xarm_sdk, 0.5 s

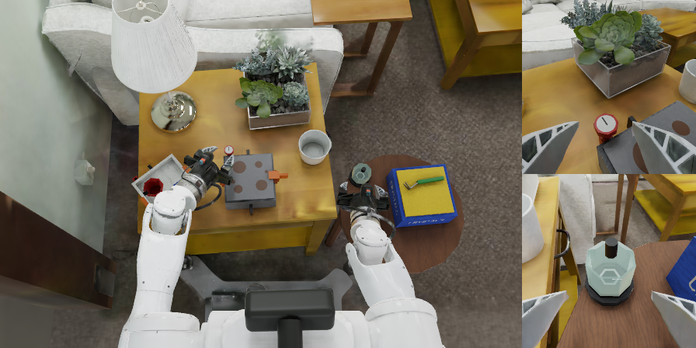R 447 -272 48, 77 -14 -62, -16 -99 1, 88. L 542 133 126, 76 -42 -50, -49 -87 0, 50. Camera -11 26 1423, 35 0 -94, -4 -100 -1
right.set_servo_cartesian([446.7, -271.9, 48.4, 179.0, -51.4, -8.7])
right.set_gripper_position(688)
left.set_servo_cartesian([542.3, 133.3, 125.5, 180.0, -60.0, -29.2])
left.set_gripper_position(395)

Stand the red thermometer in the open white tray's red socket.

right.set_servo_cartesian([448.0, -276.8, 49.7, 179.5, -49.8, -9.6])
right.set_gripper_position(679)
left.set_servo_cartesian([542.2, 133.3, 125.5, 180.0, -60.0, -29.2])
left.set_gripper_position(391)
